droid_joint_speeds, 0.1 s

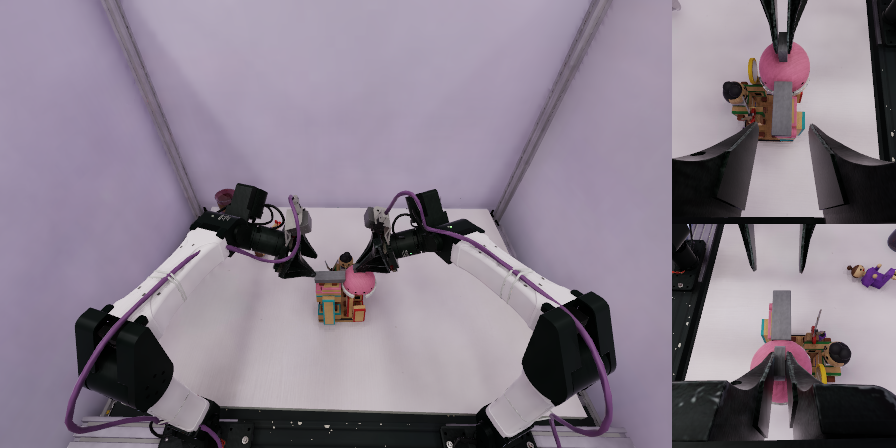R joints 23 93 80 -33 -59 -42, 310 -29 246, -2 94 -35, 100 2 0, 11. L joints -17 88 83 -47 58 49, 304 80 259, 4 -92 -40, -100 -4 -1, 50. Camera -126 16 825, 70 2 -71, 2 -100 -1

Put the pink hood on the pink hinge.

[0.00, -0.05, -0.10, 0.07, 0.00, 0.01, 1.00, 0.00, -0.01, -0.01, 0.01, 0.00, -0.01, 0.40]
